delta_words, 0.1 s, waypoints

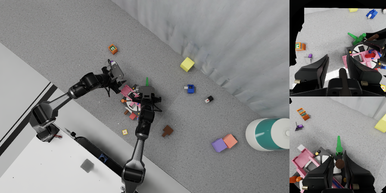R 24 1408 259, 2 74 68, 100 -1 -1, 23. L -113 1343 313, 49 82 30, 52 0 -85, 45. Camera 1503, 1 99 16, 100 -1 0

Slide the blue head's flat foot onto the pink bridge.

R up 1 near 2 tipaway 0 close 1 L away 1 tipaway 0 close 1
